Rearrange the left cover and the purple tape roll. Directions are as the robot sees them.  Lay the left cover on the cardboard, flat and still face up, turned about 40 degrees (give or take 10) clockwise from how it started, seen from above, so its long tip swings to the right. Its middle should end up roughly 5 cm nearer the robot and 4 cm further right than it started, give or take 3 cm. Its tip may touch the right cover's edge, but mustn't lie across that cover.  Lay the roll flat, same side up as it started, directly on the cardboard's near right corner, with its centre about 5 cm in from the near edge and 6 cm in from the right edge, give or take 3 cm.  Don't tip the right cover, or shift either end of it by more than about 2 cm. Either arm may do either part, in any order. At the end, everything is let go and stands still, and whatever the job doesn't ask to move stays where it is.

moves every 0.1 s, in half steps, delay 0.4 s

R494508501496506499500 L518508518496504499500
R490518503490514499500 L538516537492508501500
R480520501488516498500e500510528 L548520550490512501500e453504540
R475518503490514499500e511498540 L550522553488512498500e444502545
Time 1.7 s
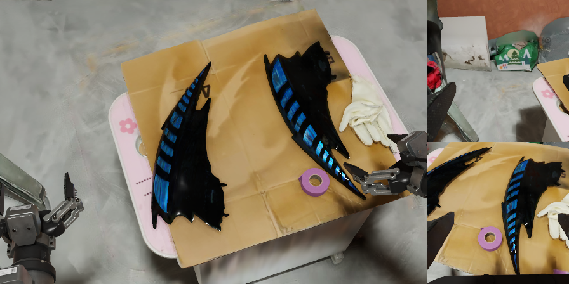C562 R570705358453558566582501558101e647663226 L432699342480526595598500521100e470695183

R478522501488512496500 L550522553488512500500
R484512500494508499500 L532512532494508501500
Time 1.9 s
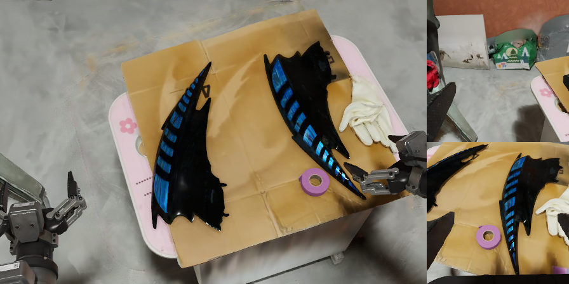C562 R570706359455560566583501556101e647664227 L433699343481527594598500520100e469696184

R484510500494508499500 L530516532494506501500e468498530
R486522500490514499500e514492548 L539526541490510501500e460498545
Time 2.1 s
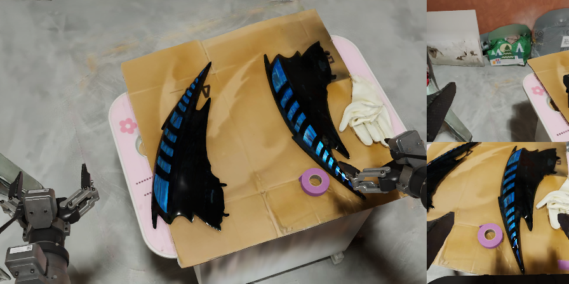C562 R569708359460563567587503549101e646666229 L438701348485530594599500516100e466696188

R481522504488514496500e511496558 L552526551488514500500
R486514500494508497500 L528514532494506499500
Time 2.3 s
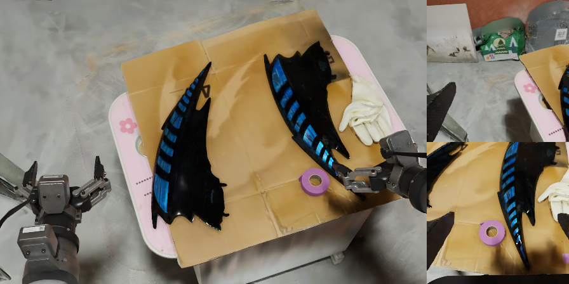C562 R568711359464566566590504544101e647665234 L443704353488535593599501512100e461697193

R486512502494508497500 L530514532494506499500
R488522500490514497500e491514541 L539528541490510501500e463492550
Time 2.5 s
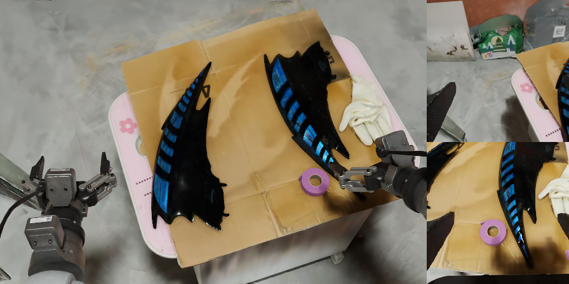C562 R566713360468568565592506539101e648665237 L446706357491537592600502509100e458697197

R481522504490514499500e486518547 L548526550490512501500e456488563
R490516503492508499500 L526518530492508501500
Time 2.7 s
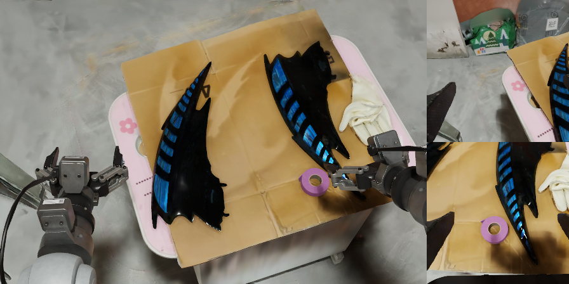C562 R565715360471571564593506535101e649665242 L450708361494541591600502506100e456697202

R492516503492510499500 L530520530492508501500
R492524503490514497500e487514541 L539530541490508501500
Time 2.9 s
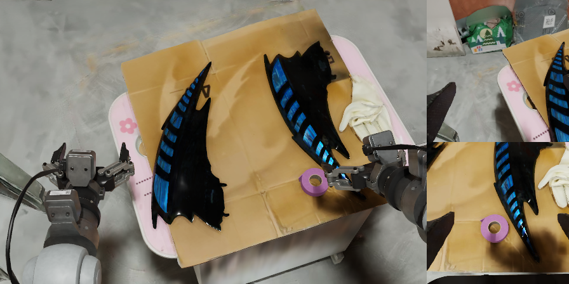C562 R564717360475573563595506530101e648667245 L454710365497543590600501503100e455697207

R484528502488516498500e485510553 L548532548490510499500e475484567
R494516503494508497500 L528520530494508499500e462480542
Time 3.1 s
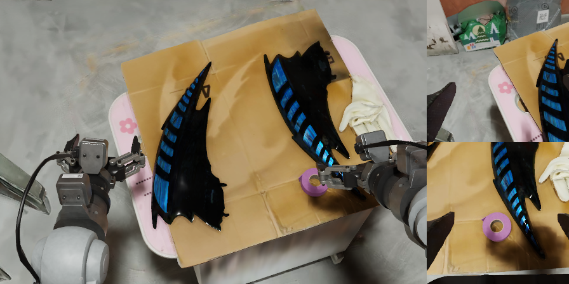C562 R563719360479576562596506526101e646668249 L458712369500546589600502499100e451696212

R492516503494508499500 L523522529492508503500
R492524503490514499500e483512542 L535532539490510501500
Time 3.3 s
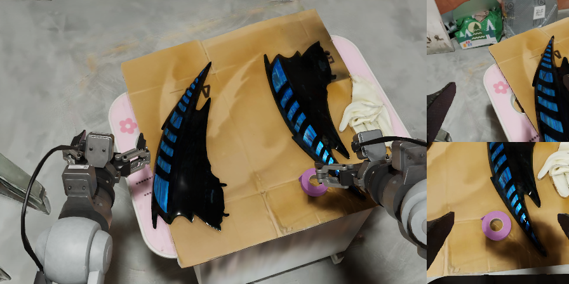C562 R562721360482578560598506521101e644671252 L461714372502549587600502496100e450695216

R488526502488516498500e481508554 L548534548488512500500
R496514503492508497500 L525524527492506501500e474476545
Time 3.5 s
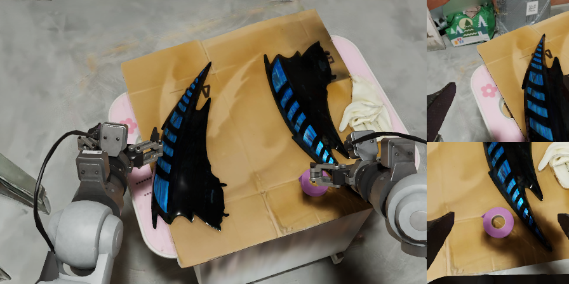C562 R561723360486580558599506516101e643672256 L466716376506551586600501493100e448694222

R492516503492510499500 L524524529494506501500e468472546
R494526503490516497500e481508542 L530538536490510503500
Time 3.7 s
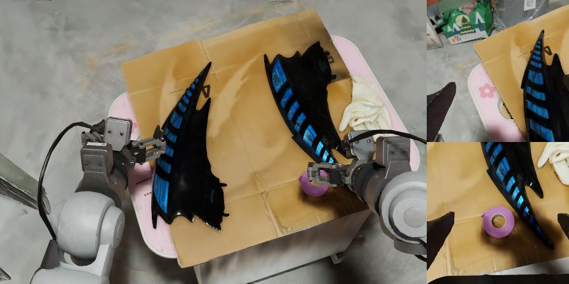C562 R561725360488582557599506512101e641673259 L468719380508554584599501490100e446692227

R488530502488516496500e481502554 L543542546488512500500
R498516504495508495500 L525526527492506501500
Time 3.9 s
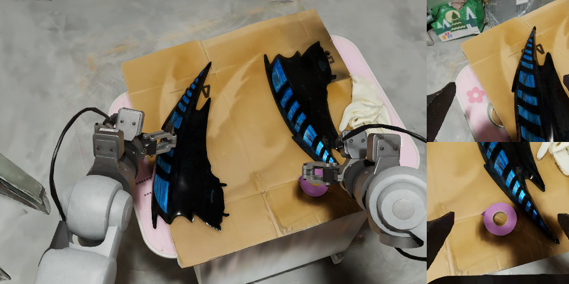C562 R560727361492584554600506507101e639674263 L473722384511557581599500486100e446691233

R494516503494510499500 L521530527492504501500e484470548
R496524501490514499500e483498538 L530538532490508501500e482460560
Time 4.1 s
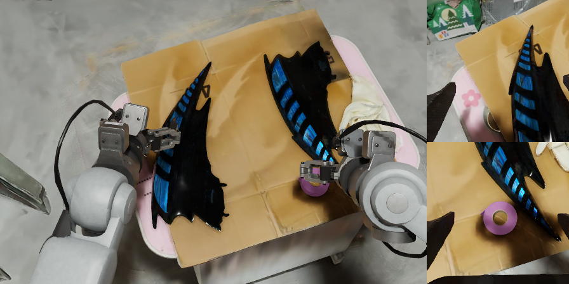C562 R559729361495586551600506501101e637675266 L475724387513559580599500484100e443688238

R492524503490514499500e488490549 L526538536491510505500
R501516506493510495500 L519530527494506503500
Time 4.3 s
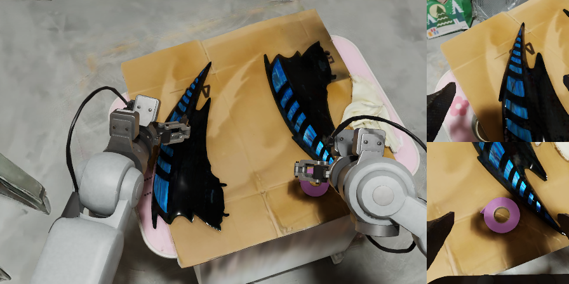C562 R559732361498587549600504496101e635676271 L480727391516562577598500480100e444686244

R498514502494508497500 L516528520494506501500
R496514501494506499500e495492526 L514524518494504499500e491468539
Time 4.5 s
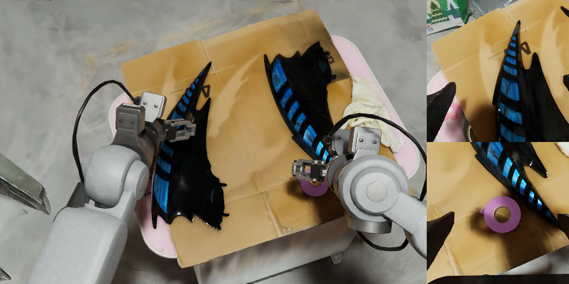C562 R558734361500589546600504492101e633676273 L483731393518564575598498478100e443683248

R496512499494506499500e500484530 L508522515494502501500e487464537
R503508504498506498500 L502518512495504505500
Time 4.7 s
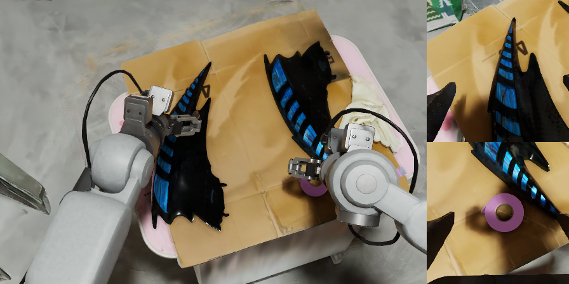C562 R558736361503590543599503487101e632676277 L486734397520566572597499475100e443680254

R500508500 L505516509
R500508500496502498500 L507512509498502500500
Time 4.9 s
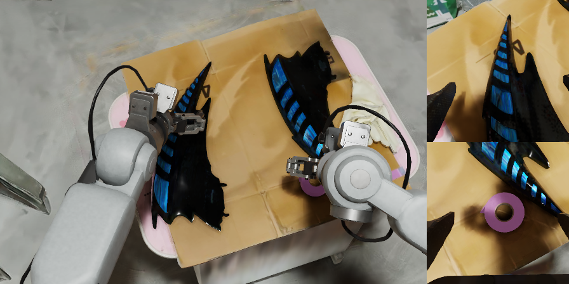C562 R557737361505591541599502484101e631676279 L488736399522567571596497473100e444678258

R500506500496504498500e501486524 L507514507e491474523
R498506502e505480527 L503512508498502502500e489470525
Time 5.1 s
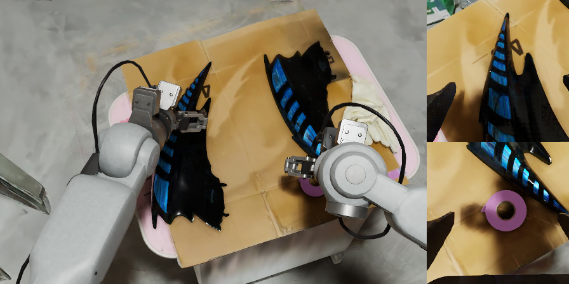C562 R557738361506592540598502482101e631675281 L489738400522569569596498472100e443675261

R502506502498502498500 L499514506498504504500
R500506500 L499508504
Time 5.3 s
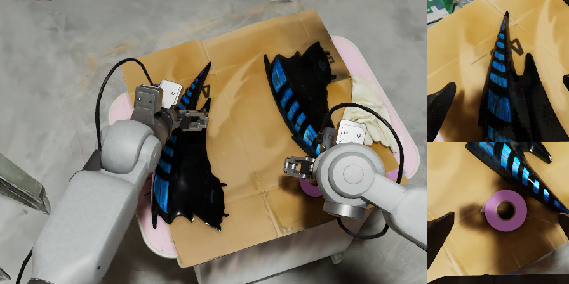C562 R557739361506592539598501481101e630675282 L490739401522569568596498471100e444674263

L500504502
hold
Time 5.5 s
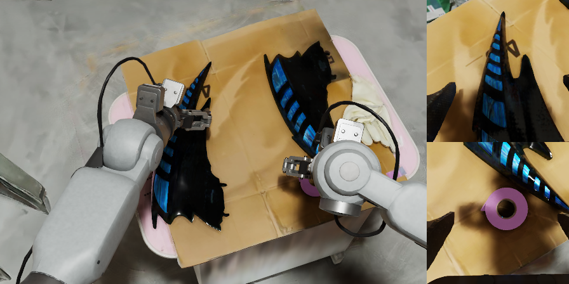C562 R557739361507592538598500480101e630674284 L491740402523570568596497471100e443672265

hold
hold
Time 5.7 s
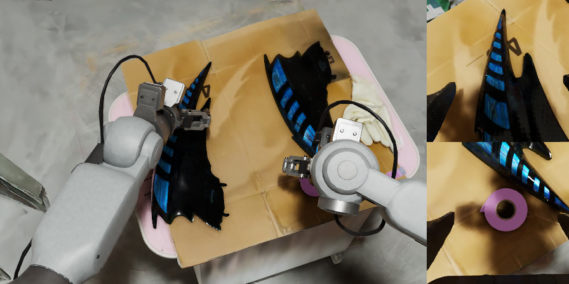C562 R557740361508592537598500479101e630673285 L491741402523570567595497470100e443671266

hold
R503514504500518500477 L510508517
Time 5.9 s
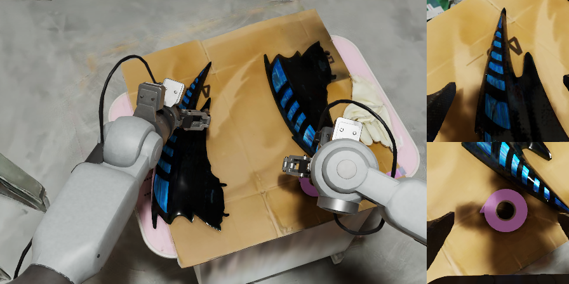C562 R557740361508592537598500479101e630673286 L490741402523570567595497470100e443671267

R507526509500534500477 L520514535498498498500
R503532506500534500483 L516524530
R503528506500530500495e484490532 L503530521498496498500
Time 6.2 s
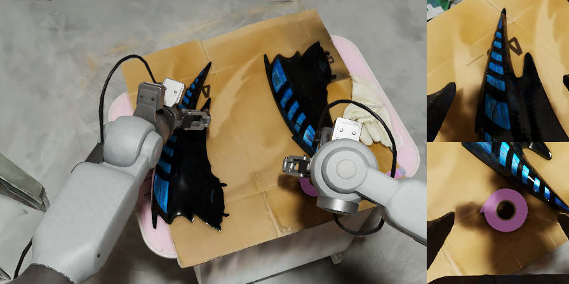C562 R557740361508593537598500479101e629673286 L490741403523570567595497470100e443670267

R503524504500524500500 L495534511e517484522
R505518507500518498500 L495528507e510484517
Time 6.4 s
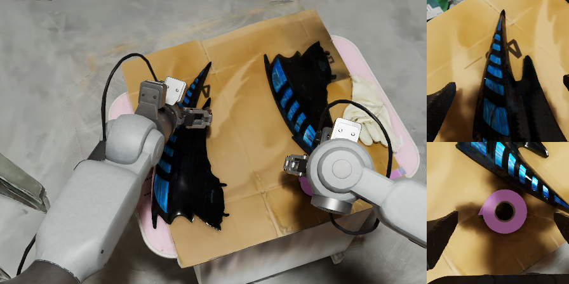C562 R557742362512593536595500470088e627675286 L492742405524570567595496470100e446670269

R504518501500514498500e496484528 L494522503
R506514503500510498500 L496520499
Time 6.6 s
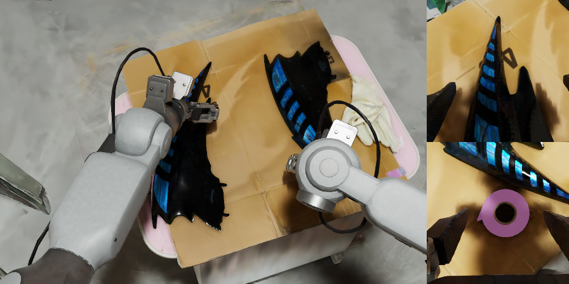C562 R557745362515593534591500458078e624677287 L495744408525570567595495470100e450669272

R504514502500510500500 L498518500498498500500
R502512502500508500500 L498514498
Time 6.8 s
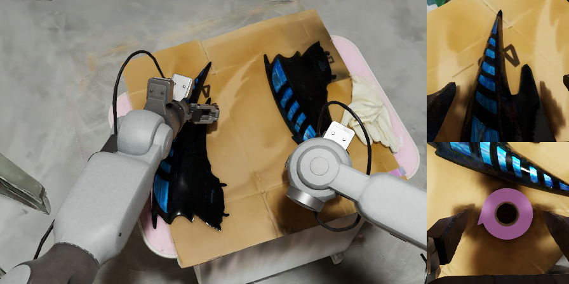C562 R557747362518593533587501451078e623675291 L495747409525570567596494472100e452668274

R502512500e500486518 L500514498
R502512500e504482519 L498516500
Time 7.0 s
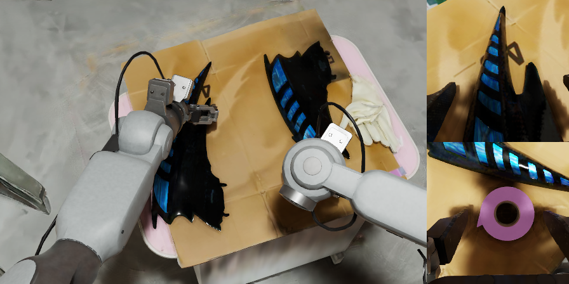C562 R558749363520593532585500447078e622674293 L494749410524570567596495471100e453667275

R503506504 L498512498e499492506
L496508498e493492505
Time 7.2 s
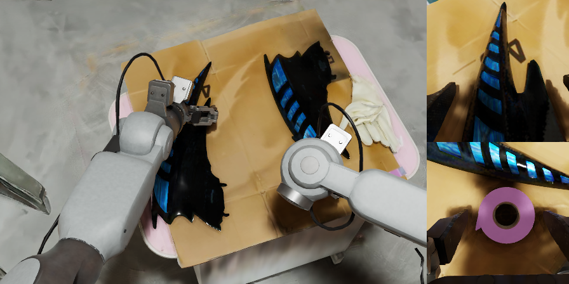C562 R558750363521593531583500444078e622673294 L494750410524571567596494472100e454667275

L496502499
L496500499
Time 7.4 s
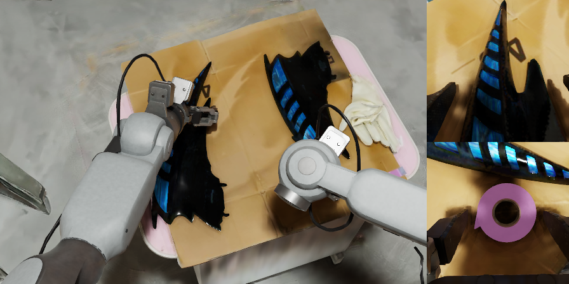C562 R558752362521593531582500443078e622672295 L494751410524571567596494472100e454667276

hold
hold
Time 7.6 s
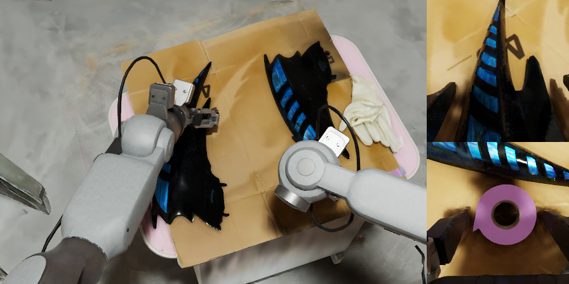C562 R558752362522593531582500443078e622672296 L495752409524571567596493472100e454667276

hold
hold
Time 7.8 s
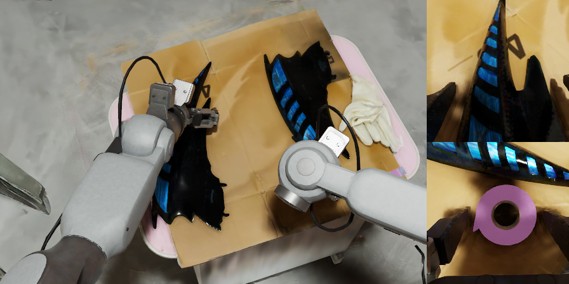C562 R558752363522593531582500443078e622672296 L495753409524571567596494472100e454666276

L500502500
L500504500
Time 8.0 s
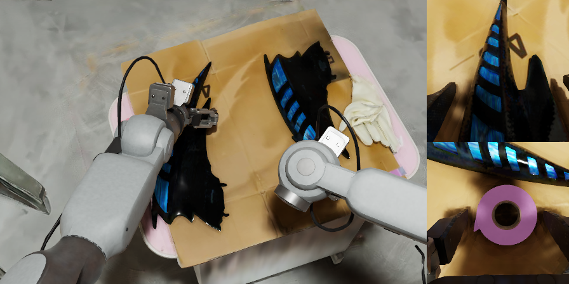C562 R558752363521593531582500443078e622672296 L494753409523571567596494472100e454666276

R500500500500500500461 L498504500500500500460
R500500500500500500461e503490508 L500502500500500500460
R500500500500500500472e503490508 L500502500500500500469
R500500500500500500482 L500502500500500500483
R500500500500500500482 L500502500500500500483
